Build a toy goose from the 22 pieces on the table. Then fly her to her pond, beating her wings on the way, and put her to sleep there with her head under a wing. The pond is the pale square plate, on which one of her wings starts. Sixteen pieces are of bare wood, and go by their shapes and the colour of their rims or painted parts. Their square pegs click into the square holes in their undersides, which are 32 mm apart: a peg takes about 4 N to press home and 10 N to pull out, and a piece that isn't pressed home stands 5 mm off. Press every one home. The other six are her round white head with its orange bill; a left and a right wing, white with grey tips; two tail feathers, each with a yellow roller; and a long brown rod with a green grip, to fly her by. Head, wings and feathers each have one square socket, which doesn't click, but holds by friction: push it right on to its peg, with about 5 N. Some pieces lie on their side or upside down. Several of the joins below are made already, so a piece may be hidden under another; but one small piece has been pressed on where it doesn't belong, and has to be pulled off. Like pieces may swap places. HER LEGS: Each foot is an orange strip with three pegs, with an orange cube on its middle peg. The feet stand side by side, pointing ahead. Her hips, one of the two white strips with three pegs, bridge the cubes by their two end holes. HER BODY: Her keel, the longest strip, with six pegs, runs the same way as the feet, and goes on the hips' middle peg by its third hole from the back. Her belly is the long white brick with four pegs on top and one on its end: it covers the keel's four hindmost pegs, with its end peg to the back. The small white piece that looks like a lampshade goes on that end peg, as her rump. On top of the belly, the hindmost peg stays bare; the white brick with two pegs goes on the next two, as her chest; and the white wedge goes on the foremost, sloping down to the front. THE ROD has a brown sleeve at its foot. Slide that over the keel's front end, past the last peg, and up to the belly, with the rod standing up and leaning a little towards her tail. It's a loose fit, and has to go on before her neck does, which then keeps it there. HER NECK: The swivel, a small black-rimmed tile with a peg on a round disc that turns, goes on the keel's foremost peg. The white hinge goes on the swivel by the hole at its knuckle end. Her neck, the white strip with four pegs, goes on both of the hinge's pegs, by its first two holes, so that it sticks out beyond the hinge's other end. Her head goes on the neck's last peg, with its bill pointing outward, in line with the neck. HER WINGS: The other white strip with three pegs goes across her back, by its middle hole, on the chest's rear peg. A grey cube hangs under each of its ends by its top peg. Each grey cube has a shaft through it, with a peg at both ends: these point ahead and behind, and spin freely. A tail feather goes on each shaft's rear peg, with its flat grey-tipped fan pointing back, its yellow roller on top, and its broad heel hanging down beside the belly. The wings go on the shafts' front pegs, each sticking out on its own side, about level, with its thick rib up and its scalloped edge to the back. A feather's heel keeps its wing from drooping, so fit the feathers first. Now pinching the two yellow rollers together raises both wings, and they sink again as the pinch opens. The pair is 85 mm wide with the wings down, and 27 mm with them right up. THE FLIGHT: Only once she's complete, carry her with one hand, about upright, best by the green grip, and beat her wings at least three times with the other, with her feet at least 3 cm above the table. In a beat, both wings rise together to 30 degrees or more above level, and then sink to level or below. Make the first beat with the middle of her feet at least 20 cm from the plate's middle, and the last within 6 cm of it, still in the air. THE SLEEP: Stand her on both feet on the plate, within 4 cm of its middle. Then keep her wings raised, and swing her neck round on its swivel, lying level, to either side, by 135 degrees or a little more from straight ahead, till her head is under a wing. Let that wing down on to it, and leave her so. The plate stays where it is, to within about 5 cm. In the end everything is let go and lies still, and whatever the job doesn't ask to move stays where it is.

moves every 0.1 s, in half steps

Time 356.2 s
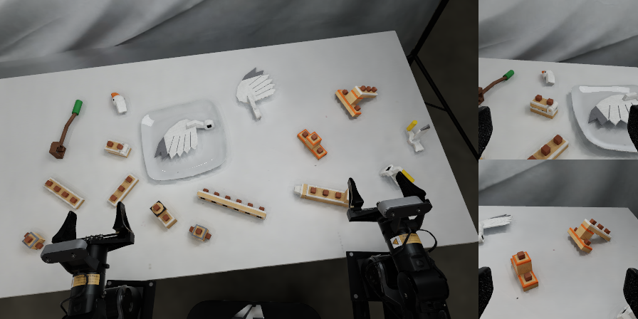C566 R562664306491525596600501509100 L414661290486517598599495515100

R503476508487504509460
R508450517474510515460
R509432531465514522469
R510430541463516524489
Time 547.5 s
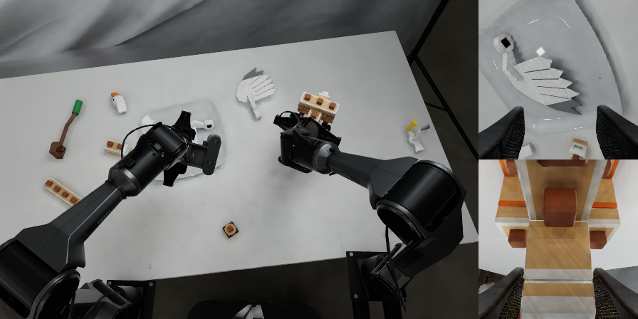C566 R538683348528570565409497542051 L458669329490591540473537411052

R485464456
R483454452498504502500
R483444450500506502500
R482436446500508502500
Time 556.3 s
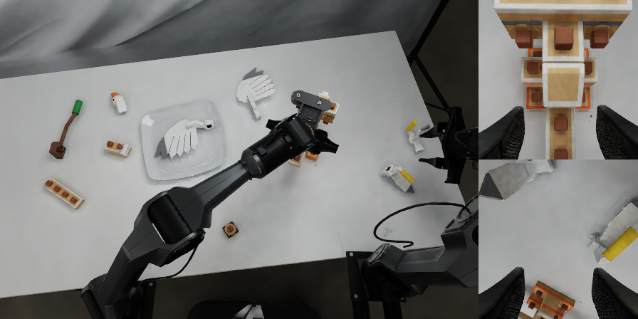C566 R602675330470590532487529405051 L530674338523587545590499456052

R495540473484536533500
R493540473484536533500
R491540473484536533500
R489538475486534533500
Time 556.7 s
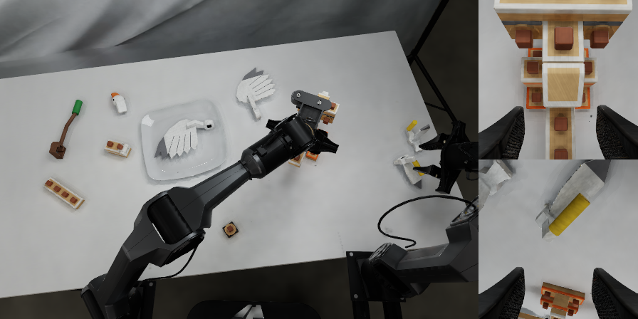C566 R602681325462587532464518409051 L530674338523587545590499456052

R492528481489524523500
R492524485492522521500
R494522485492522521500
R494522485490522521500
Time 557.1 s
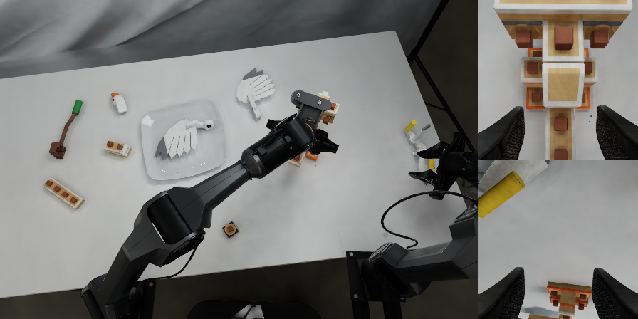C566 R601685322457584534450510414051 L530674338523587545590499456052

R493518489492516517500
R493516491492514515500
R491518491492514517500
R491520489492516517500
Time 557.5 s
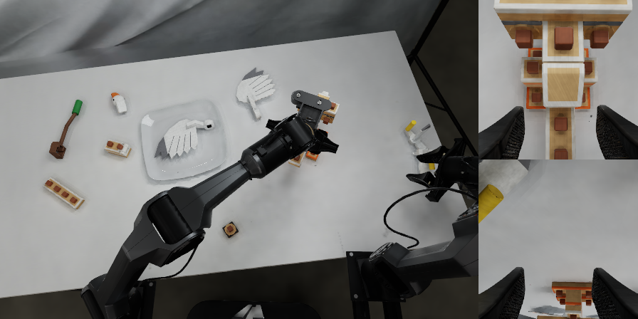C566 R601687321454582535443503418051 L530674338523587545590499456052

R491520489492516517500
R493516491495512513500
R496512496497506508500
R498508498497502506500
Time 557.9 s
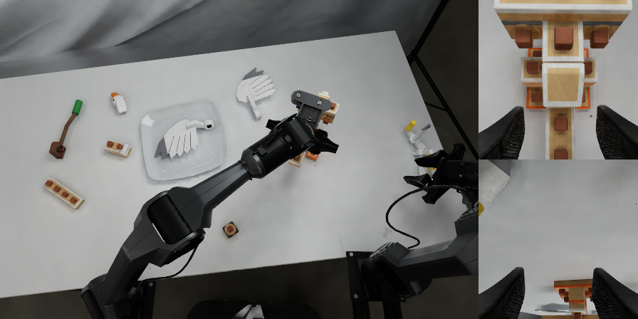C566 R600688319452580536438499421051 L530674338523587545590499456052

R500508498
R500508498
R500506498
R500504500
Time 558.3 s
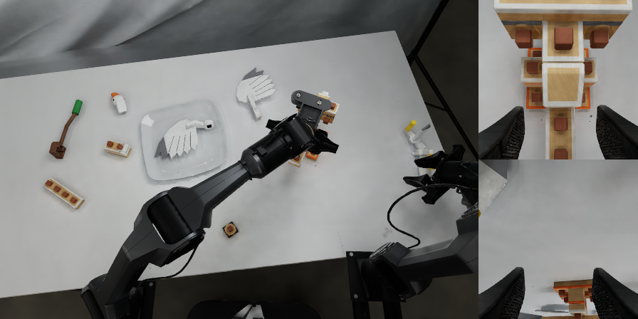C566 R600689319451580536438497422051 L530674338523587545590499456052

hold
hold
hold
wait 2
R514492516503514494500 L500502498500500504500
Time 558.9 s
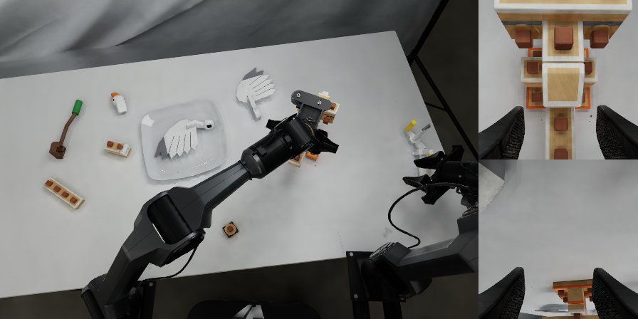C566 R600689319451579536438496422051 L530674338523587545590499456052

R527484529505526488500 L503504494501500506500
R540478538508536485500 L503502494
R550472542510542483500 L498506498
R548472539510544485500 L496508504
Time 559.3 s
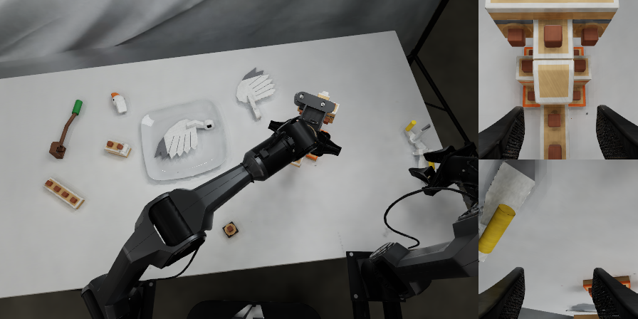C566 R605686323462580546424501435051 L531673337523586545589500455052

R546472537509544487500 L493508505
R543480531509544491500 L493508505
R538486524507546495500 L493510505
R531498515504546498500 L495508506
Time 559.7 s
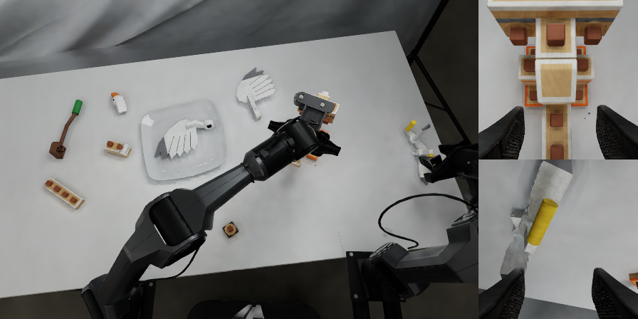C566 R612683327477580556411506456051 L531674337521587545590501456052

R525506509502546502500 L498506504
R522514504499542506500
R516516500497536506500
R512516497497530506500
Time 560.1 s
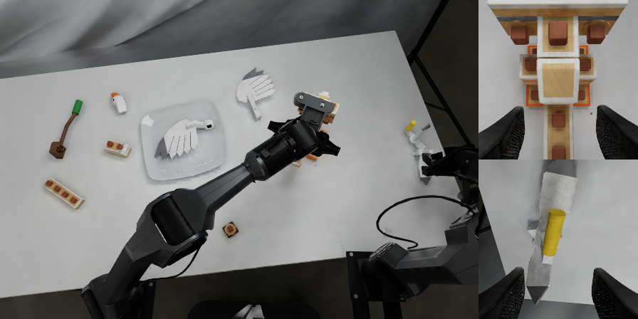C566 R615686327486579559403501476051 L531674337521587545590502456052

R508512497498520502500
R506512499498518502500
R506514497498518502500
R508518497498522504500
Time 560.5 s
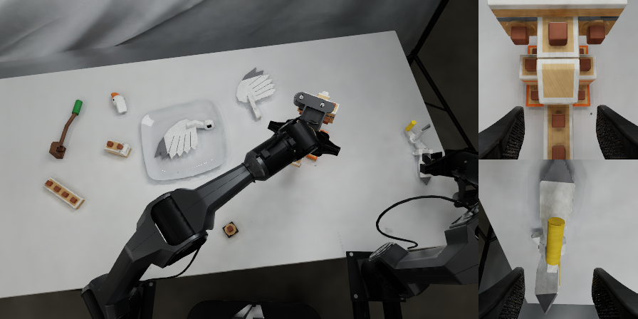C566 R615687327490579560401498486051 L531674337521587545590502456052

R506518497498520502500
R504514496498514500500
R502510498498506500500
R502506498
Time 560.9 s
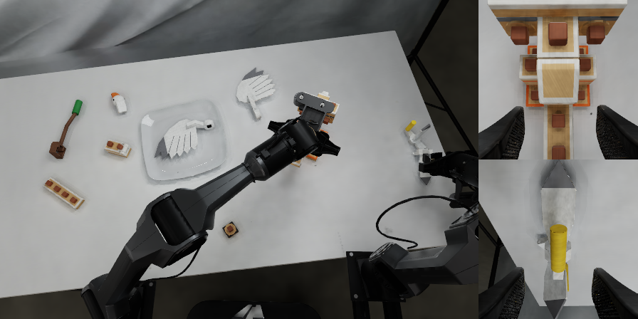C566 R616689326493579560400497493051 L531674337521587545590502456052

R500506498
R500504498
hold
R500504498
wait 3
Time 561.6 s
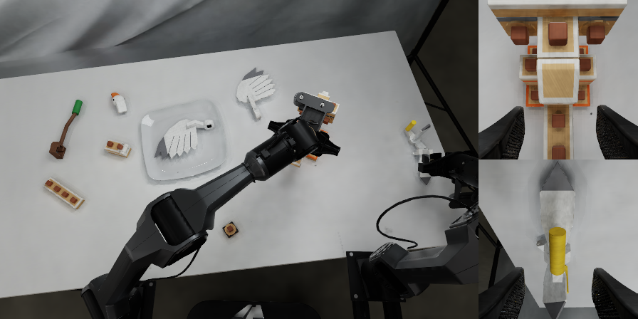C566 R616689326493580560400497493051 L531674337521587545590502456052

hold
hold
hold
hold
R501514512 L503514510
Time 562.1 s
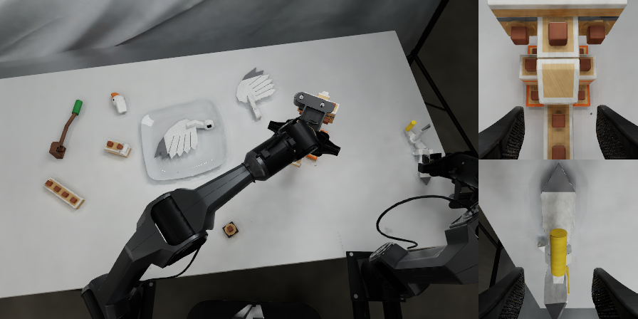C566 R616689326493580560400497493051 L531674337521587545590502456052

R499530524500500498500 L504530521
R500526522 L504526519
R504526521 L506526521
R502526520 L510520521
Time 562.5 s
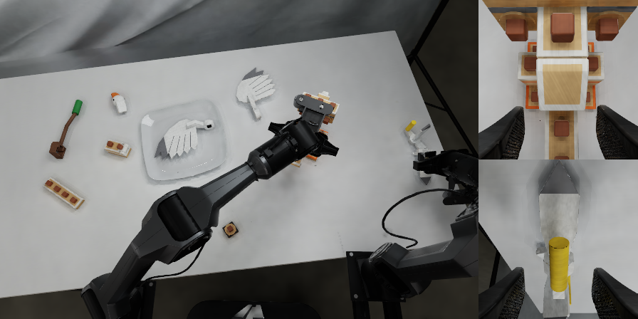C566 R616694330494580560400497494051 L531680339519588544590503457052

R500528522 L512518521
R500520516 L510514515
R502516514 L509512513
R503512512 L509508513
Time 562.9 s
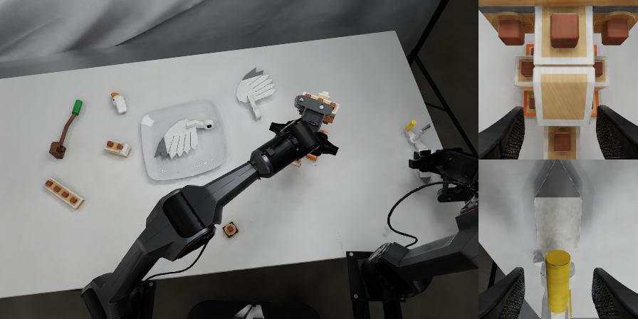C566 R616698332494580559400497494051 L532683341519588544590502457052

R503512512 L509508513
R503512512502500496500 L509510513
R504512515 L509510513
R504512515 L509510513
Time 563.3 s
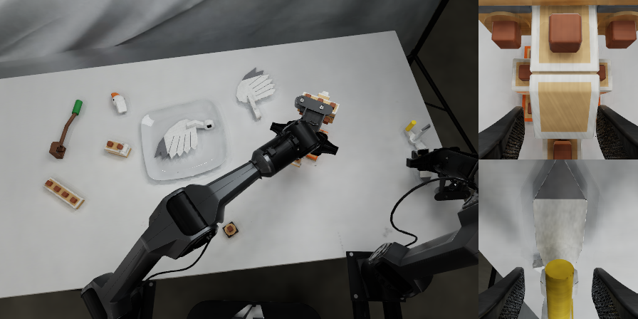C566 R616700334495580560400498494051 L532685342519588545590502457052

R501510508 L507504511
R501504506 L507500507
L506496505
L506496505
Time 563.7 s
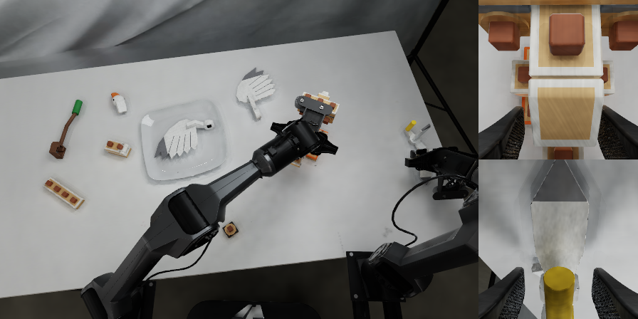C566 R616701335495580560400498494051 L532686343519588545590503457052

L506496505
R502500502500498500460 L506496505500502496460
R502498502500500500460 L504498502500502496460
R502498502500500500462 L504498502500502496462
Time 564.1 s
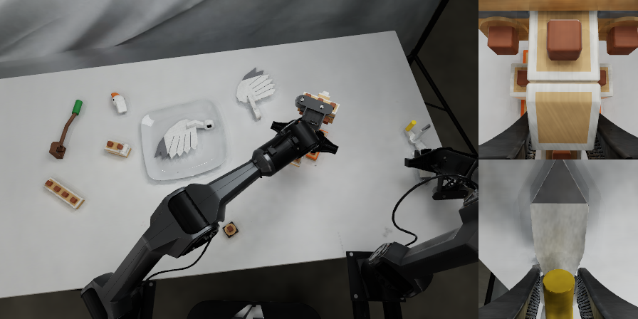C566 R616701334495580560400498494027 L533686343520587545590502456031

R502498502500500500473 L502498502500500498470
R502498502500498498473 L502498500500500498470
R502498502500500498473 L502498500500500498470
hold
hold
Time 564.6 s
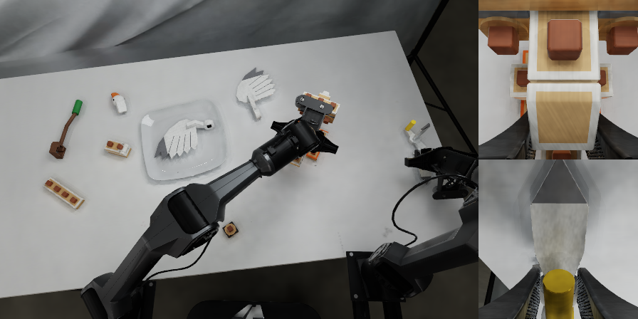C566 R616701335495580560400498494027 L533686344520587545590502456031

hold
hold
R503482494 L496490498500504500490
R501464490 L494480495500508502490
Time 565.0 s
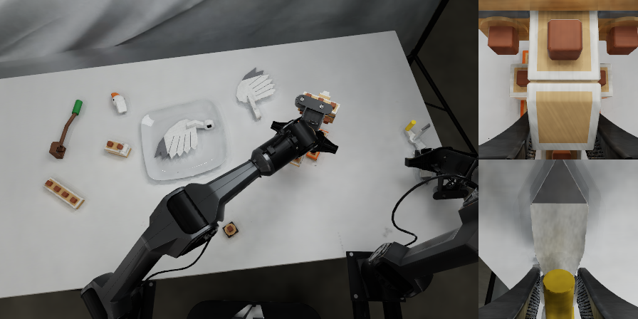C566 R616700334495580559400499494027 L533686344521587545589502455031

R497442492500498500490 L485480486500524502490
R488426495500494500490 L478482478500536500490
R458440494498482500490 L473484469502546500490
R431460491494468499490 L473484467502550500490
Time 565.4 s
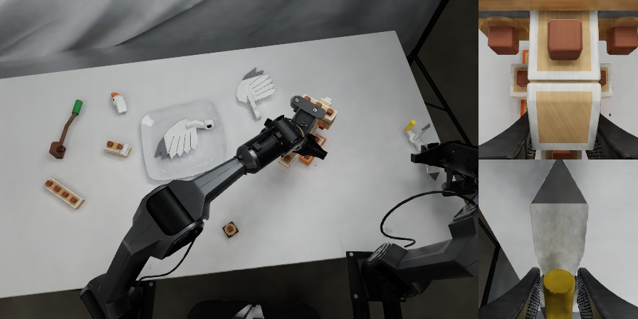C566 R614691334495581559401501489027 L528685341528588539579502439031

R413478489490458497490 L476484465502550498490
R409484486488456497490 L478484463502550498490
R411486482488456495490 L478484463502550498490
R414486481487456495490 L480484464502550500490
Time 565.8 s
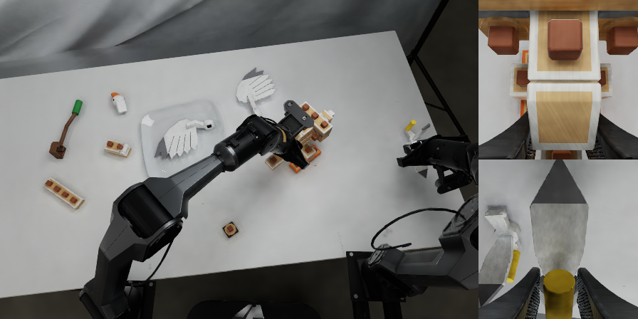C566 R601687334484584552406504465027 L523685337538588530560502420031

R414486479487456495490 L480484464502550500490
R412486478487456495490 L480484462502552500490
R416484479489456493490 L478484459500552498490
R418482481489456493490 L476484457500554500490
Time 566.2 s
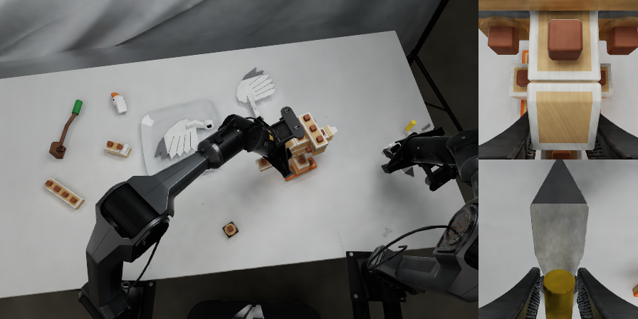C566 R587685332476588541418505442027 L519686333544588519537502407031

R420482479489456493490 L474484457500554500490
R420482479489456493490 L474482457500556500490
R420482479487456493490 L475482455498556500490
R420482479487456493490 L473482453498556500490
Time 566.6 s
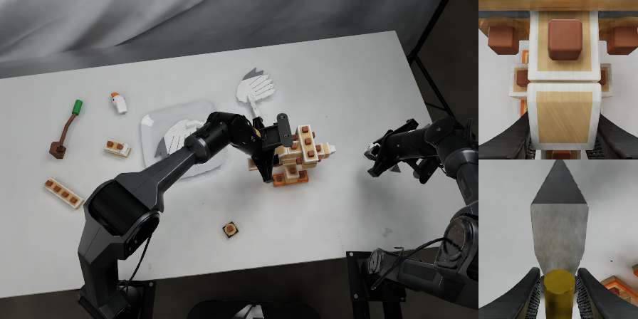C566 R574683331472591529436504424027 L514685329548588507510502401031

R422482478487458493490 L473482451498556500490
R422484478487458493490 L473482449498556498490
R424484478487458493490 L484486460496540498490
R424486478487458493490 L495488471496524498490
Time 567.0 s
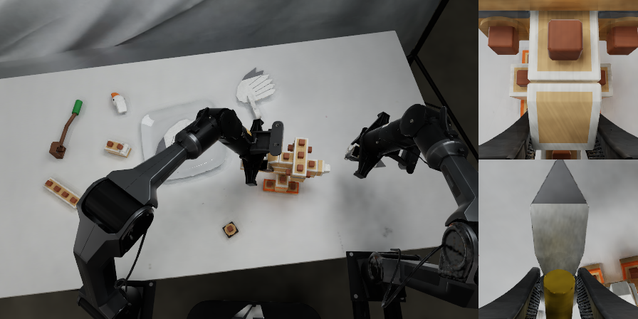C566 R560679330470594517456503410027 L510685325548588497486504401031

R450494481488470495490 L500488478494512499490
R456496479488474495490 L504490480494508499490
R460496480488476495490 L504492480494506499490
R458494481491476493490 L504492480494506497490
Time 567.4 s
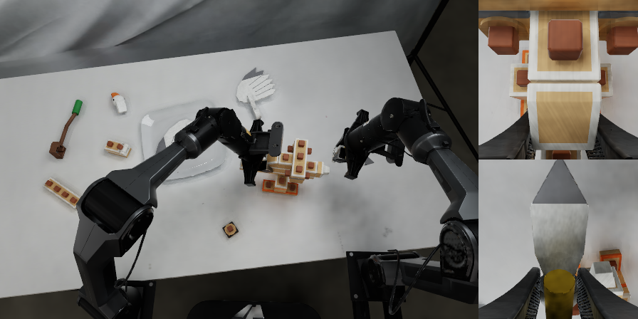C566 R552678328471595509471500404027 L510685325548588496485504401031

R468496482490482495490 L504492480494506497490
R475500485492490497490 L504496480494506499490
R479502488494496497490 L504496480494506499490
R479504490 L504496480494506499490
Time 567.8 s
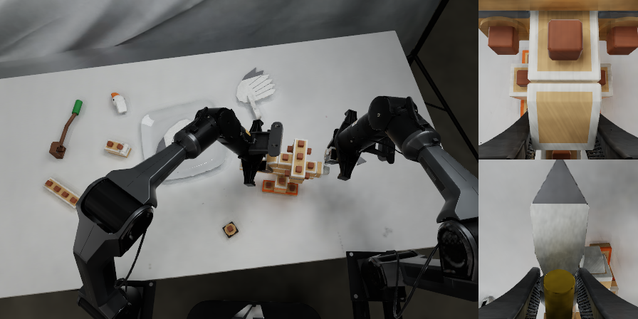C566 R547677327472596505477499403027 L510685325548587496485503401031

R481502492 L504498480494506499490
R482502496 L504500480494506499490
R482502496496498500490 L504500480494506499490
R480502496 L504500482494506499490
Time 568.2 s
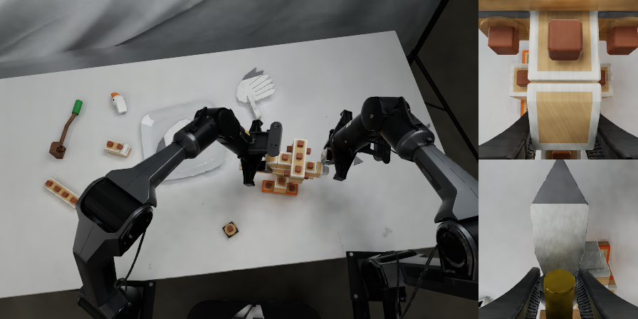C566 R545677327474597505478499402027 L510685325549587495485503401031

R483502494 L504500482496506500490
R485502494 L504500482496506502490
R487502493 L504500482496506502490
R489502493 L504500482496506502490
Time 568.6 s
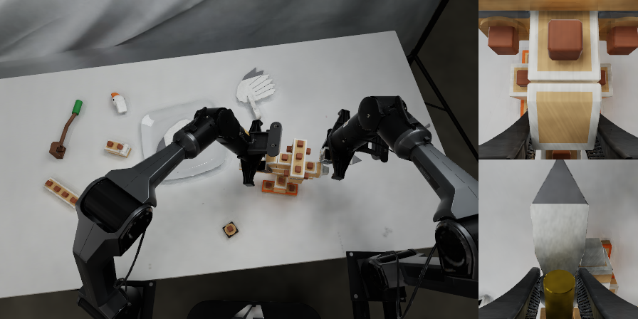C566 R544677328475597505479500402027 L510686325549587495485503401031

R491502491 L504500482496504502490
R491502491 L506500485
R493502493 L503500486
R499502494 L503500490
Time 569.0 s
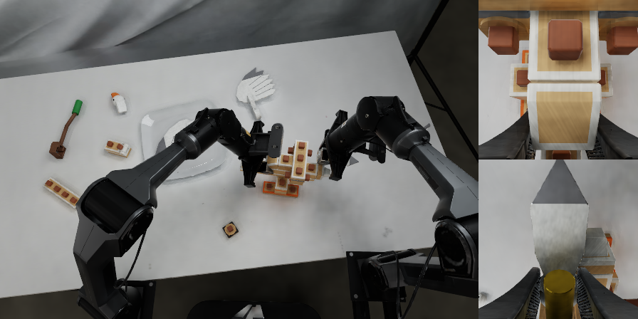C566 R543677327473596504478498402027 L510686324549587494484503401031

R502502496 L501500494
R504502498 L498500496
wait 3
R496500500
R492500499500496500490
R490498501
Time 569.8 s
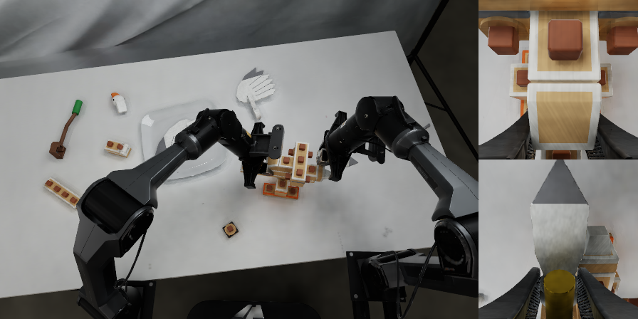C566 R542678326473596503479497402027 L510686323548587493483502401031

R488498503502496500490
R489496505
R491496505
R493496505
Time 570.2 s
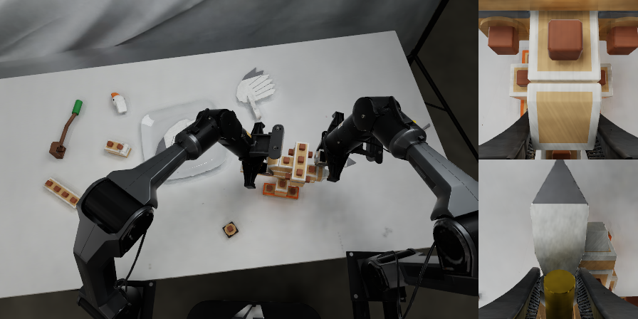C566 R541678326473596502481497402027 L510686323548587493483502401031

R493496507
R495496508
R495496506
R497496506
R497496506
R497496506
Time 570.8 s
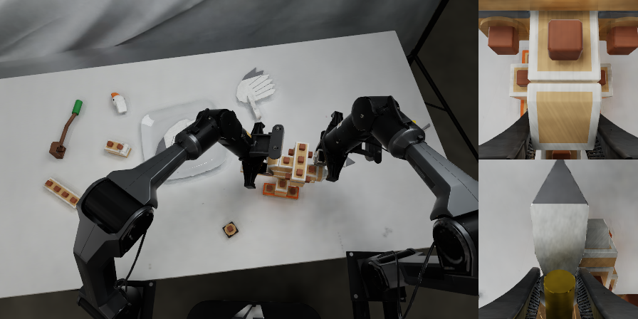C566 R540678326473596502481497402027 L510686323548587493483502401031

R498498504
R500498504
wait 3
R502498502
R502498502
hold
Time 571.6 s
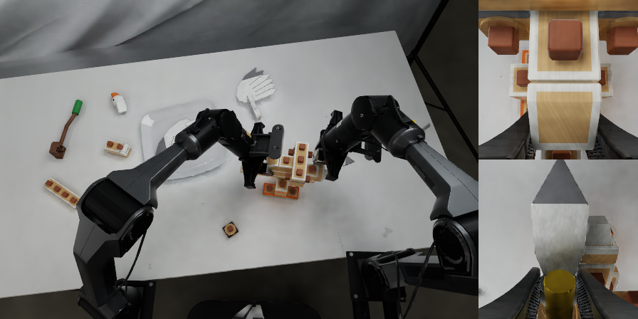C566 R540677327473596503481497402027 L510686323548587493483502401031

R498500502
R494500501
R494500501
R494502499
R492502501
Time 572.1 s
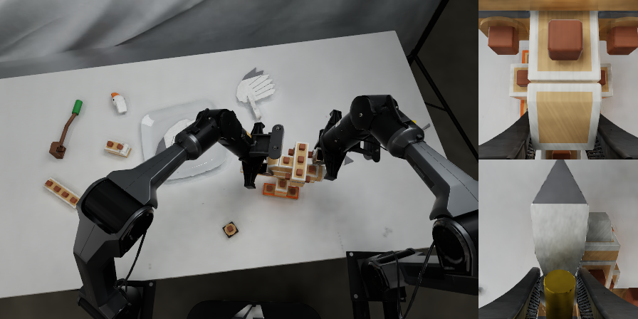C566 R539677327473596503481497402027 L510686323548587493483502401031

R492502501
R494502501
R496500502
R496500502
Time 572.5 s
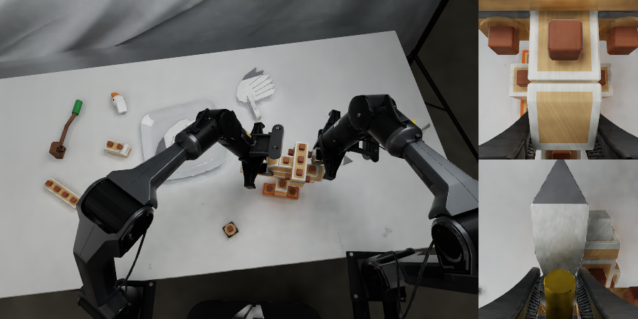C566 R539677327473596503480497402027 L510686323548587493483502401031

R496502502
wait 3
R494500501 L502498498
R490500503 L502498496
R477496504501500506490 L513492491500502498490
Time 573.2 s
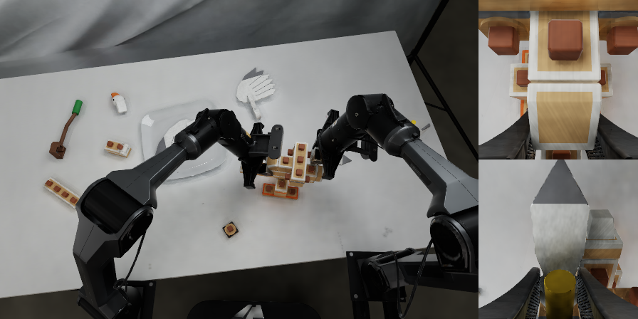C566 R538677327474596503481497402027 L510686323548587493484501401031

R469492507503500508490 L524490486500504496490
R473492505503502508490 L524490486501504494490
R469488507503502510490 L530486483501506494490
R465486508505502513490 L534484480501506492490
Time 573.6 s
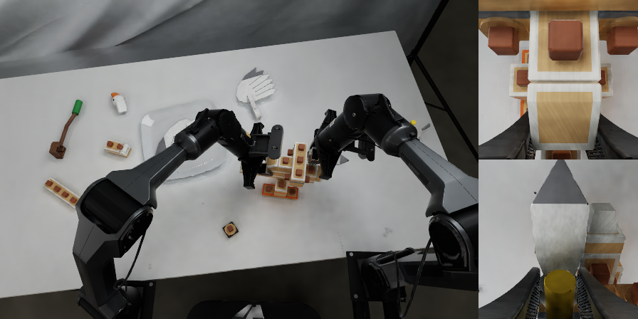C566 R537677328473596502481497402027 L510686323548587493483501401031

R463484508504502515490 L539484476501506492490
R465482510506502515490 L543482474501506490490
R465482510506504515490 L545482475501508490490
R461480512506504517490 L549480471501508490490
R454476513508504517490 L554478468499508488490
R454476513508504517490 L554478468499510488490
R456476513508504517490 L554478468501510488490
R456476513508504517490 L554478468501508488490
R456476513508504517490 L554478470501508488490
R456476513508504517490 L554478470501508488490
R456476513508504517490 L554478468499510488490
R456476513508504517490 L554478468499510488490
R456476513508504517490 L554478468501508488490
R458476514508504517490 L554478470501508488490
R477488508505502511490 L530486485501504494490
R496500502500500502490 L504496500502500500490
R504504498498500500490 L497500506502498502490
R500502500498502500514 L500498504
R500502500498502500514 L502498504
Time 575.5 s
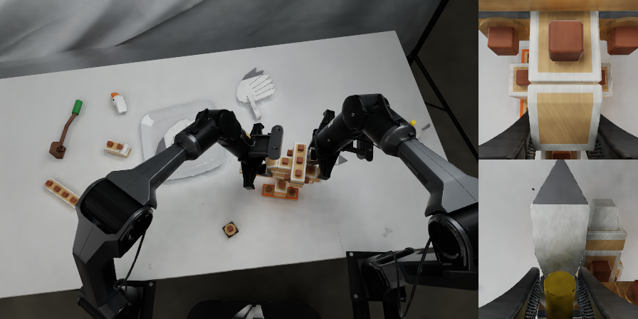C566 R536677327472596502481497402033 L510686322548588493483501401031

R498500500500502502513 L502498504
R500500498 L502498504
L502498504
L502498504
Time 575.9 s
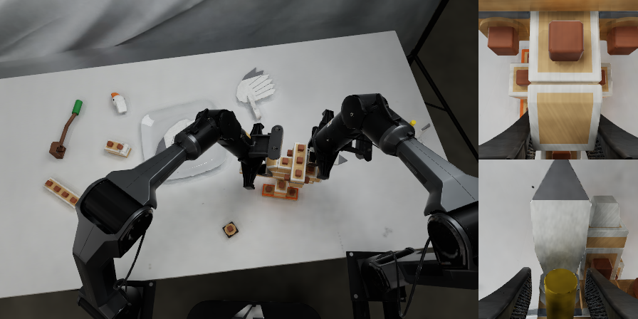C566 R535678328472596502481497402040 L510686322548588493483501401031

L502498502
R510472497 L502498502
R518444498502500500500 L502498504
R518440498 L502498504
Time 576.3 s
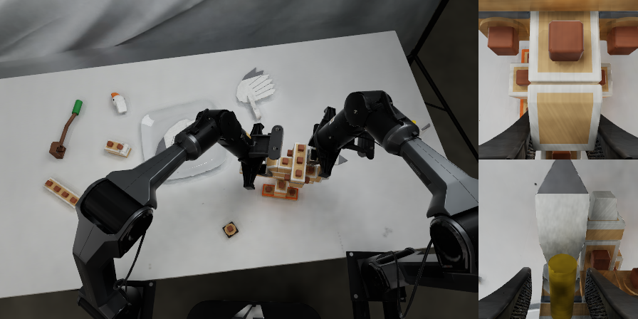C566 R536673328471596503481498402040 L510686322548588493483501401031

R527430495512498499509 L502498502
R533424493520496498509 L502498502
R533432493521496496505
R539452496521484488500
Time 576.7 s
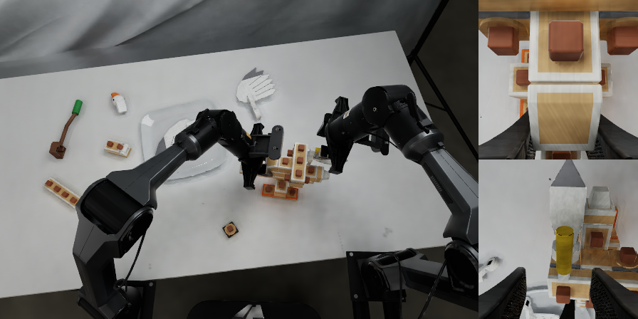C566 R539662328470595512482507402048 L510686322547588493483501401031

R545472497520474480500
R549482497521466474500
R551484497521464472500
R553488496519464470500
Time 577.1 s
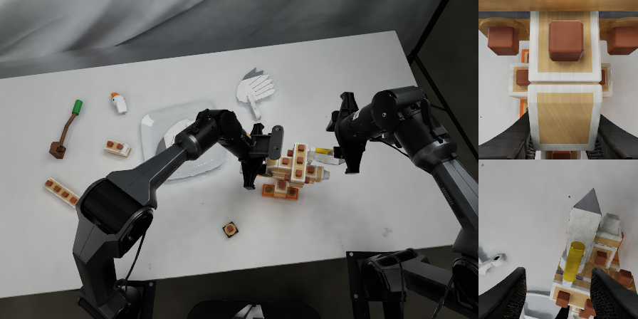C566 R545658328478596520500521402048 L510686322547588493483501401031

R555490494517464470500
R555496494516462467500
R555500494512462465500
R555504496508462465500
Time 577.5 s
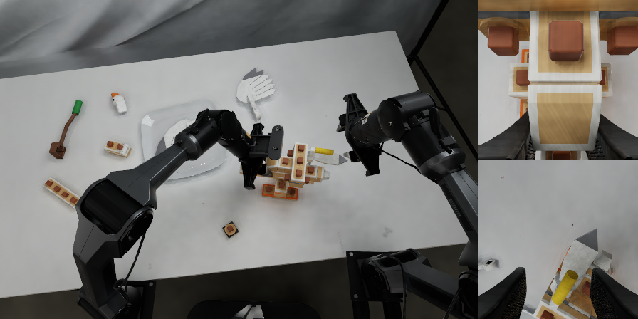C566 R551657328489596525524527407048 L510686322547588493483501401031

R555506498506462464500
R553508498504462464500
R553510496502462462500
R553510498500462462500
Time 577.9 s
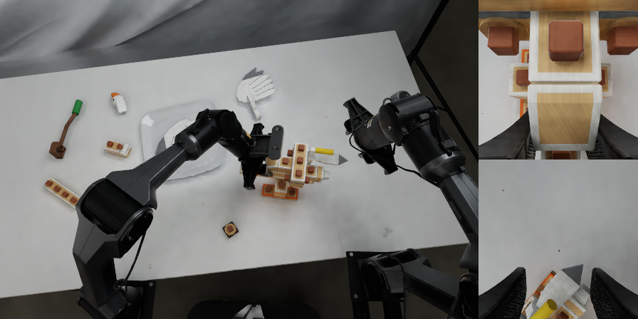C566 R557659328501597526547522415048 L510686322547588493483501401031

R553512498498462464500
R550510499498462464500
R550512499496462463500
R552512502494462463500
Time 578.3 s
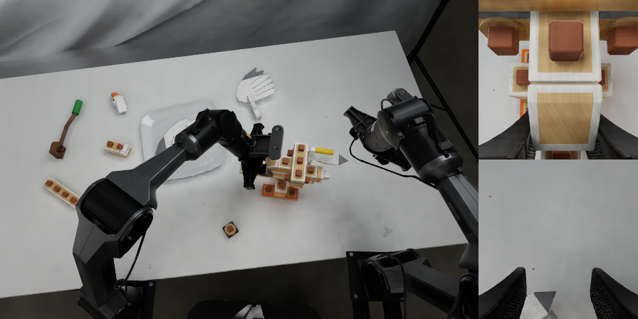C566 R563661327513596525567511426048 L510686322547588493483501401031

R550510501492462465500
R548510503492462465500
R548512503490462465500
R548514503488462464500
